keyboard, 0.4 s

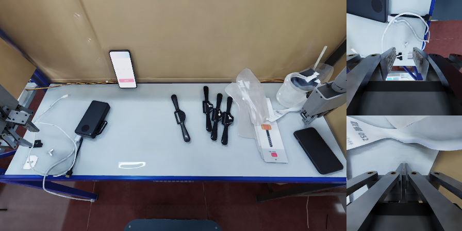R 460 518 288, 25 97 6, 94 -26 23, 0. L -405 421 190, -14 99 0, -1 0 -100, 36. Camera 545, -1 86 51, 100 2 0

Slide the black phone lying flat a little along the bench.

R> d6 f4 s11 L> z3
